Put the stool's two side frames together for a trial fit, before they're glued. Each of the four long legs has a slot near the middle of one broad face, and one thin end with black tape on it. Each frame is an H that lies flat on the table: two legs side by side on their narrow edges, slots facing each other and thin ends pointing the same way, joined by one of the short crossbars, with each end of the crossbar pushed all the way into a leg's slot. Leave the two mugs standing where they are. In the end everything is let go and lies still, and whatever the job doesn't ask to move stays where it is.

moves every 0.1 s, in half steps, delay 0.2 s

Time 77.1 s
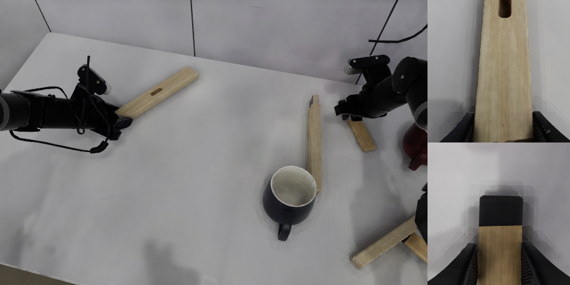C556 R575656371489591540597502523028 L447655369552571548569499427034

R496486498 L505492496
R492474496 L505478496
R479446489500498500490 L513450490502506506490
R467418483 L519422482507512512490
R450396471501492502490 L532398475517520522490
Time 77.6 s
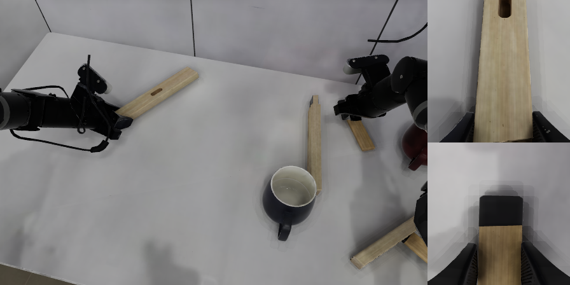C556 R573656370489591539597502523028 L448655368552572545569496427034

R438382462504490505490 L538380473526524528490
R432382451505488506490 L540376469532524531490
R427394442503490508490 L537378466536522533490
R423406433503492510490 L535384463539518531490
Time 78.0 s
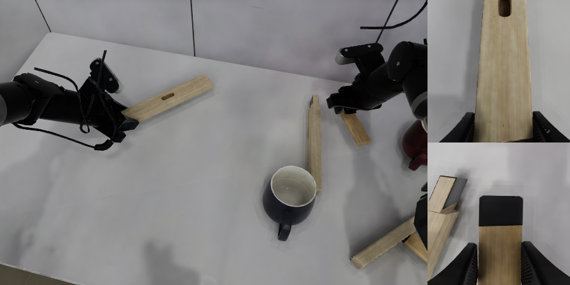C556 R566645367487591538596502527028 L454645361549577540557506418034

R419410428503492513490 L532386460540518529490
R424418432504496512490 L527398464541516527490
R429424438505498514490 L522410463540514522490
R442436449507500512490 L518424468535510516490
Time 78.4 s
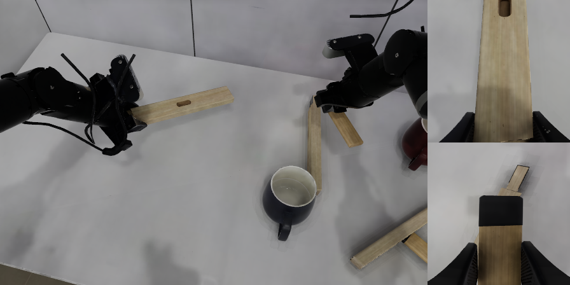C556 R552632356481591537594507532028 L462631350539581544537530412034

R446440450507502512490 L517432467534510514490
R444442447507504515490 L517436464534512511490
R446446450507504515490 L516440465531512511490
R443450446508506517490 L514446466533512510490
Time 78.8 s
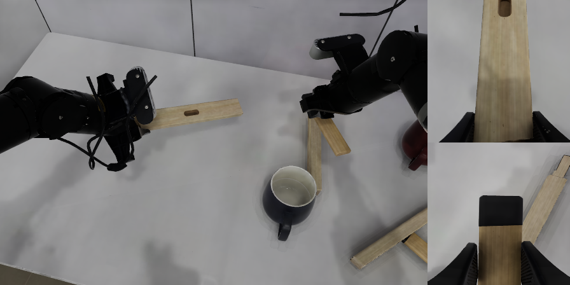C556 R543626347476590537594511532028 L466626342532580551524545414034

R440454443506508518490 L514450466533514510490
R444458447506510518490 L512454470532514508490
R441464447506512521490 L512458473532514508490
R439470444507514522490 L512462473532514508490
